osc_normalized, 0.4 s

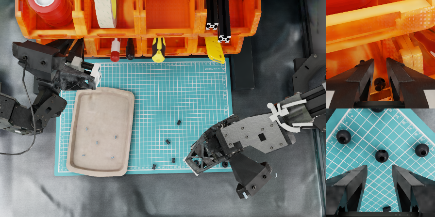R -130 -139 42, 0 0 -100, -64 77 0, 27. L 94 149 177, 91 -29 -31, -30 -95 -1, 11. Camera -176 -5 800, 18 -4 -98, -3 -100 3

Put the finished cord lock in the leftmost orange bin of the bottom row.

[0.000, 0.000, 0.000, 0.000, 0.000, 0.000, 0.01, -0.138, 0.045, 0.087, -0.051, 0.040, -0.115, 0.60]
